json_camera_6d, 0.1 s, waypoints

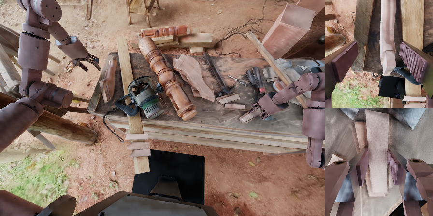R 510 31 733, 12 35 93, 46 81 -37, 26. L -366 -204 695, 6 32 94, 100 -7 -4, 61. Camera 740, -7 -39 -92
{"right": {"position": [0.510, 0.031, 0.733], "rotation": [0.880, -0.470, 0.062, 0.459, 0.809, -0.367], "gripper": 0.026}, "left": {"position": [-0.366, -0.204, 0.695], "rotation": [-0.058, -0.943, 0.327, 0.996, -0.075, -0.038], "gripper": 0.061}}

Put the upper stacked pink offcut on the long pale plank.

{"right": {"position": [0.504, 0.033, 0.730], "rotation": [0.823, -0.547, -0.152, 0.469, 0.806, -0.361], "gripper": 0.016}, "left": {"position": [-0.366, -0.205, 0.695], "rotation": [-0.065, -0.943, 0.326, 0.996, -0.083, -0.043], "gripper": 0.062}}
